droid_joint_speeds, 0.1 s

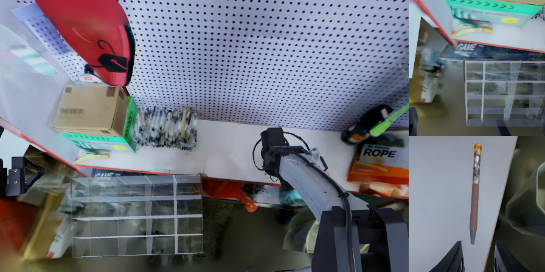R joints -1 99 58 -44 40 78, 303 -342 59, 6 -65 -76, -99 -15 4, 28. L joints 34 84 103 -87 15 31, 266 358 297, 45 -1 -89, 0 -100 1, 98. Camera 108 -30 706, 48 -2 -88, -5 -100 0

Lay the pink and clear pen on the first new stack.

[0.03, -0.01, 0.01, -0.01, 0.01, 0.00, 0.71, 0.00, 0.00, 0.00, 0.00, 0.00, 0.00, 0.00]
